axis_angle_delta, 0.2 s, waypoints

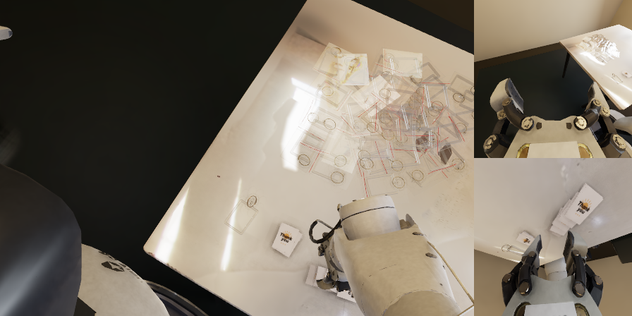R 359 -221 47, -2 9 -100, -68 -73 -5, 43. L 354 458 309, 90 -34 -28, -35 -94 2, 126. Camera 115 -188 962, 33 23 -92, 57 -82 0

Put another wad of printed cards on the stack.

right position: -0.1 -3.2 -0.1; rotation: 0.08 0.12 -0.99 13.9; gripper: 4.4
